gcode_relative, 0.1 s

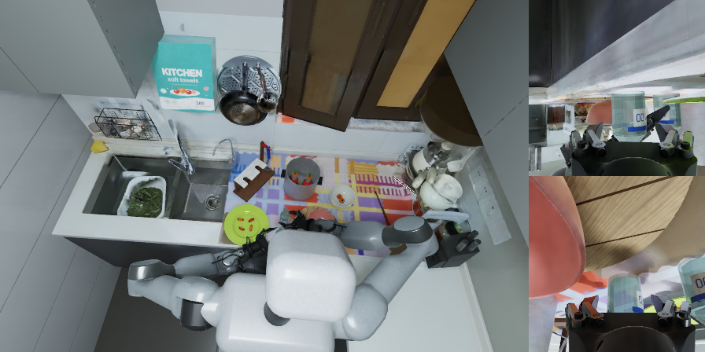R 487 -36 27, 46 65 -61, -82 57 0, 77. L 385 -18 48, 57 -80 -19, 82 57 3, 76. Camera -89 42 1349, 52 3 -85, 9 -100 2

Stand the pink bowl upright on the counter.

T1 G91 G1 X-0.4 Y-1.4 Z11.7 A0.0 B0.0 C0.0 S78.2
T2 G91 G1 X-1.4 Y1.3 Z10.0 A0.0 B0.0 C0.0 S77.5
